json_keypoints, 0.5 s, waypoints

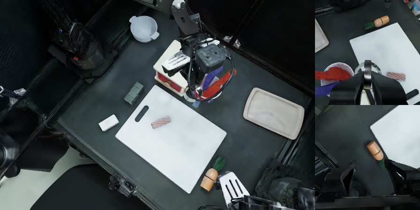R -130 -247 127, -15 9 -98, 52 85 0, 65. L 77 9 233, -27 -57 -78, -92 40 3, 6. Camera -126 -11 703, 18 15 -97, 59 -80 -2
{"right": {"points": [-111.8, -258.7, 245.2, -152.0, -283.7, 127.0, -107.8, -211.1, 127.2]}, "left": {"points": [109.6, 77.4, 326.2, 64.7, 14.7, 233.3, 88.8, 4.2, 232.5]}}

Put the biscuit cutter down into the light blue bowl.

{"right": {"points": [-112.0, -258.4, 245.2, -152.1, -283.4, 127.0, -107.9, -210.9, 127.2]}, "left": {"points": [117.4, 103.7, 335.6, 75.9, 37.5, 244.0, 94.3, 29.6, 243.5]}}
